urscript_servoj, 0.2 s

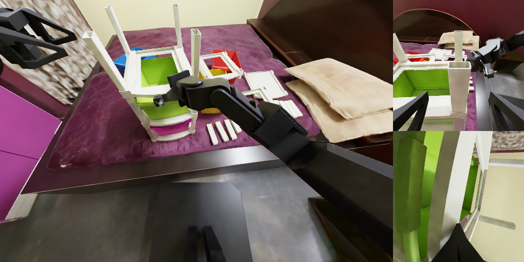R joints -46 7 54 -103 23 47 47, 583 112 409, 75 53 -39, 33 21 92, 0. L joints 44 -62 -24 75 114 -70 -65, 531 338 565, 26 -94 -23, -96 -26 -1, 80. Torso joints 120. Base. Camera 220 26 686, 50 0 -87, 0 -100 0
servoj([-0.8053, 0.1254, 0.9504, -1.8020, 0.4009, 0.8154, 0.8263]) # right
rq_move(255) # right
servoj([0.7609, -1.0856, -0.4136, 1.3138, 1.9971, -1.2208, -1.1429]) # left
rq_move(52) # left
set_torso([0.120])
set_base([0.000, 0.000, 0.0000])

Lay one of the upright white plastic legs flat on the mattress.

servoj([-0.7826, 0.1338, 0.9617, -1.7839, 0.3993, 0.8227, 0.8360]) # right
servoj([0.7609, -1.0764, -0.4114, 1.3354, 1.9495, -1.1817, -1.1180]) # left
rq_move(51) # left
